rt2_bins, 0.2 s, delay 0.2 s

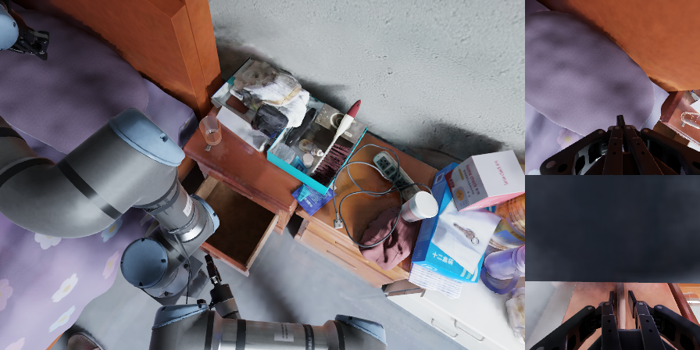R 109 274 -272, 56 83 -5, 3 4 100, 26. L 272 806 362, 20 11 -97, 58 -81 3, 0. Camera 65 1 1072, 31 20 -93, 54 -84 0

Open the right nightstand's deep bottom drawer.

0 127 127 128 128 128 128 180 128 128 128 128 128 128 255
